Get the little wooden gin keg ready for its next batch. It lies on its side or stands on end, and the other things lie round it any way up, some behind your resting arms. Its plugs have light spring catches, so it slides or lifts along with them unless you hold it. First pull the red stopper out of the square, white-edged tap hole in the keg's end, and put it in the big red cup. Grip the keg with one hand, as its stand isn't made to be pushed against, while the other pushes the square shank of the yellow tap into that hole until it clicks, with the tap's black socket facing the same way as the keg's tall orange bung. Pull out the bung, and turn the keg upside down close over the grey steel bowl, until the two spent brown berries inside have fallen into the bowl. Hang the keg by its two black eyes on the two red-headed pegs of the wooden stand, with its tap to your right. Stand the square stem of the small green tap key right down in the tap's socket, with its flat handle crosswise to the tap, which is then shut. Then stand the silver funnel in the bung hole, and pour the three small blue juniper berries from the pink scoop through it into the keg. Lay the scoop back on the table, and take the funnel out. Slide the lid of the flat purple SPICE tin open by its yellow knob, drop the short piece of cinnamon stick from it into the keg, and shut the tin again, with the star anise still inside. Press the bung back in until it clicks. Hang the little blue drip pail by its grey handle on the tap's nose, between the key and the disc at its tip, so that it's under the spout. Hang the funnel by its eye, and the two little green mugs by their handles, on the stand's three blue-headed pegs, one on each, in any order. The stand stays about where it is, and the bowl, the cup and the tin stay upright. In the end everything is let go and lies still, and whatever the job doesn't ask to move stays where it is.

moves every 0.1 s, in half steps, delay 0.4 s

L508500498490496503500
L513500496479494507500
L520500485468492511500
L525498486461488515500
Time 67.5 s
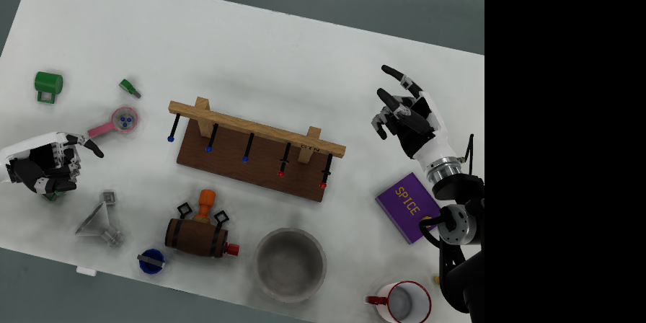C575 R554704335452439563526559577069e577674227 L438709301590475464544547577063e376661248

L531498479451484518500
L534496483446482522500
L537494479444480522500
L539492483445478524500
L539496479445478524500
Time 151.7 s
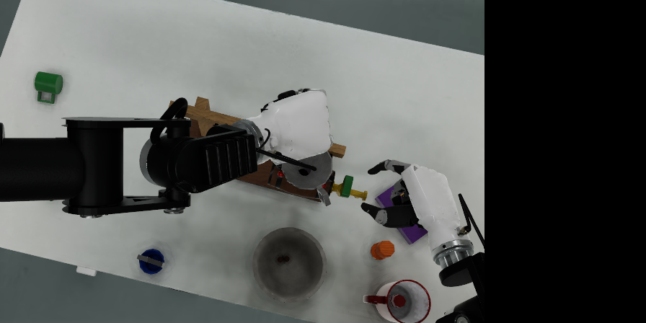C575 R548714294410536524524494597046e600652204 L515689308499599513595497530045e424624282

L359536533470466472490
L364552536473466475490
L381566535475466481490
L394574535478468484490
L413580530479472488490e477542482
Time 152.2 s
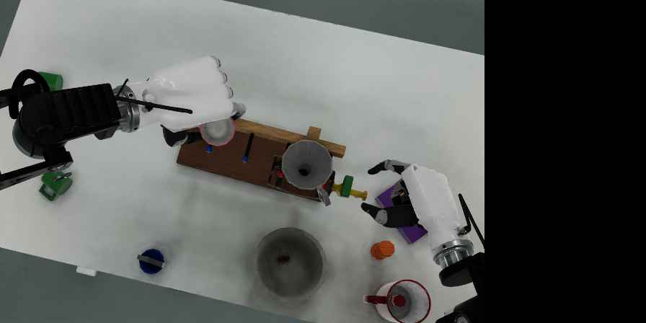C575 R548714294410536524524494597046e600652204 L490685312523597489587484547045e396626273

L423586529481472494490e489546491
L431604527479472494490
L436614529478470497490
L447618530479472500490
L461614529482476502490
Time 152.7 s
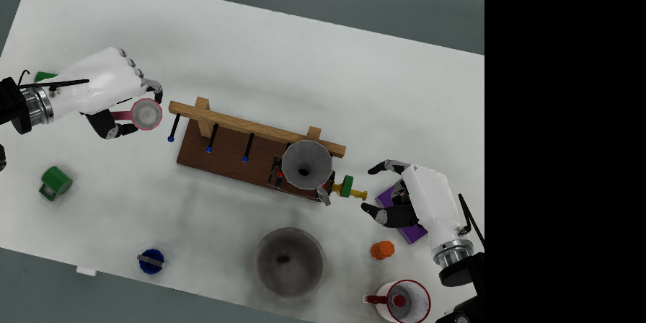C575 R548714294410536524524494597046e600652204 L460702323546587480565482574045e383636264

L476600523484480503490
L487586517484482503490
L495568510490488501490
L501556504496496501490
L504544499
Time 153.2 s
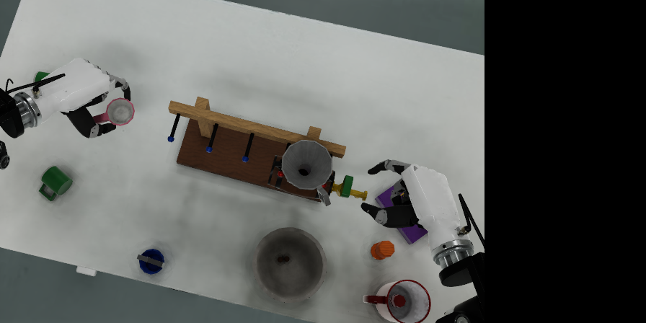C575 R548714294410536524524494597046e600652204 L445729332552583479544495589045e387649268

L503538497
L501522497
L501508497
hold
hold
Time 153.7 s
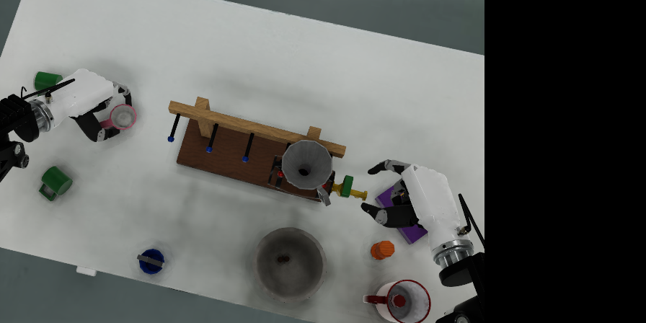C575 R548714294410536524524494597046e600652204 L444744335551583478538500592045e394660270

hold
L500500500499498498519
L500500500499498498519
L500500500498500501515
L500500500500500500505
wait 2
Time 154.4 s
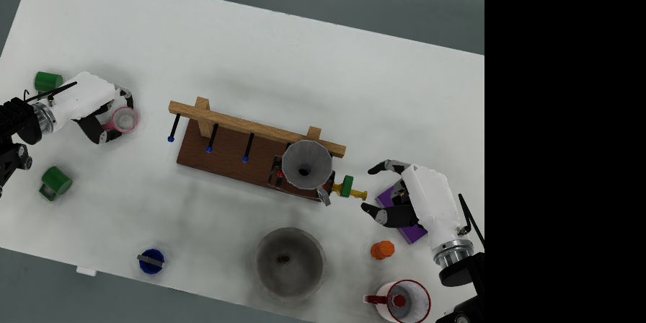C575 R548714294410536524524494597046e600652204 L444746334552582478538501593048e396662270

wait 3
L489482504
L476462510
L470438516508500499500
L473426513516502497500
L487406498528510495500
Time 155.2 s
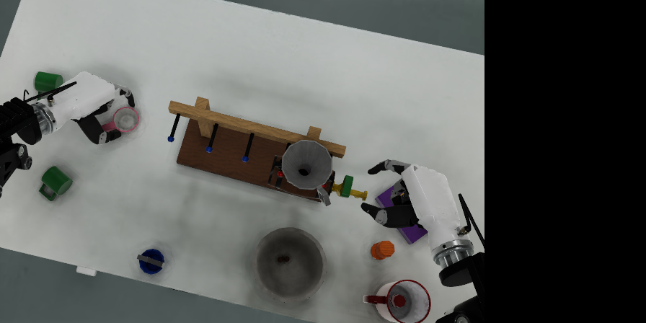C575 R548714294410536524524494597046e600652204 L444746334552582478538501593053e395661270

L501388485537514496500
L531386471537518496500
L553392462535522497500
L573412453530524496500
L581426452527522498500
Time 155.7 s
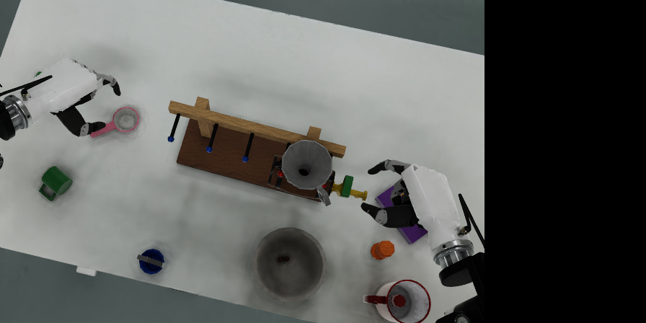C575 R548714294410536524524494597046e600652204 L441728334554583486543487589053e386651266

L586442453522520497500
L585452458520518496500e501506502
L587464457515518495500e506518506
L586480449511518496500
L599478449515520493500
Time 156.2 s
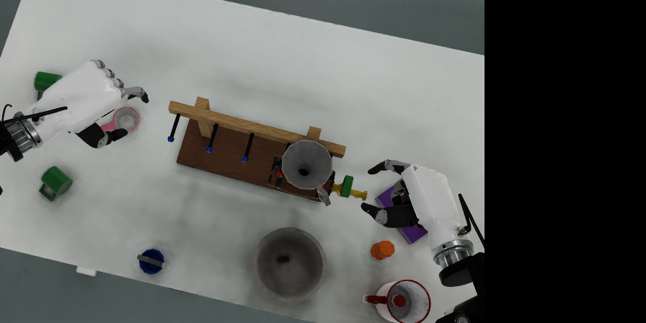C575 R548714294410536524524494597046e600652204 L458706322554584499559463572053e380640261

L614472448516522491500
L615476448515520489500
L612480449515518489500e548552531
L593488457511516490500e543554524
L576504461506512492500
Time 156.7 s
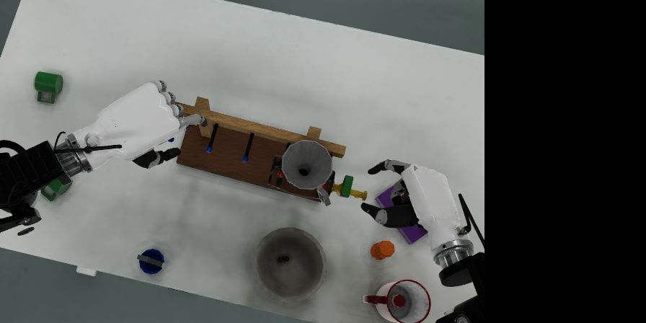C575 R548714294410536524524494597046e600652204 L482698310557582502568451554054e384644265

L557500475506508494500
L548498478506506494500
L524500490
L509502495
hold
